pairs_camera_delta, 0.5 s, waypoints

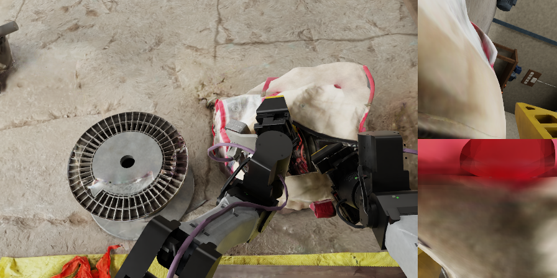R 229 73 814, -14 -9 99, 53 84 15, 76. L 141 -59 849, 24 -77 58, -39 -63 -67, 39. Camera 907, -8 -53 -85

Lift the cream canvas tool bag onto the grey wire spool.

R: position x=+2 y=-2 z=+1 rotation rx=+0.4 ry=+1.2 rz=-0.2 grip=-57 | L: position x=+1 y=+1 z=+2 rotation rx=-0.1 ry=-1.1 rz=+1.1 grip=-39
